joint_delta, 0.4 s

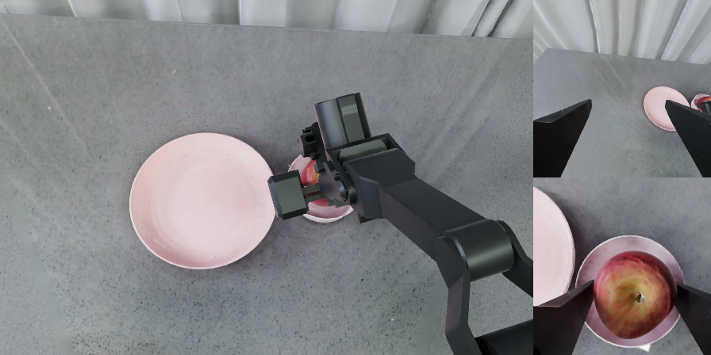R joints 12 128 80 -17 0 0, 481 -151 53, 42 8 -91, 21 -98 0, 77. L joints -1 68 74 -45 -1 -1, 345 249 383, 77 0 -63, 0 -100 0, 86. Camera 159 -34 785, 42 -3 -91, -8 -100 0

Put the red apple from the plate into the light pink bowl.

R500506495511500500509
